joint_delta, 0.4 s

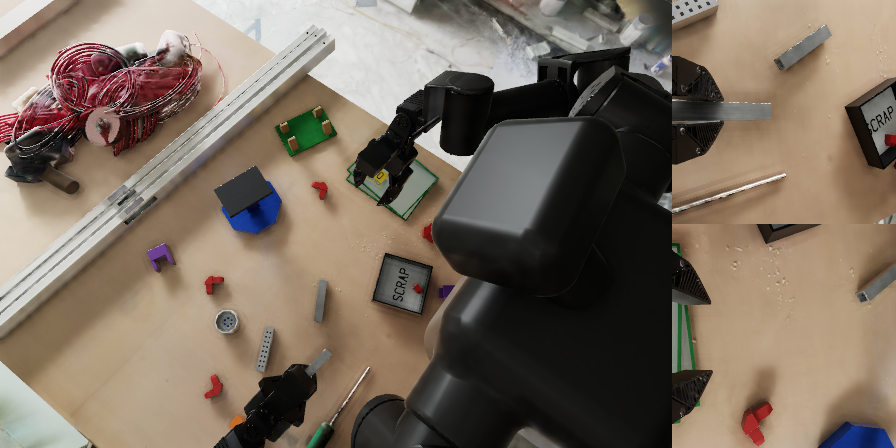R joints -6 -50 37 -138 18 58 66, 282 -128 47, 4 40 -92, 100 -8 0, 59. L joints 56 45 27 -132 -13 -1 -74, 148 269 52, -6 -50 -87, -99 12 0, 18. Camera 137 185 964, 17 -22 -96, -79 -62 0

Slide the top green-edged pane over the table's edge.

R503504504513500489491501 L507496511493503501497482
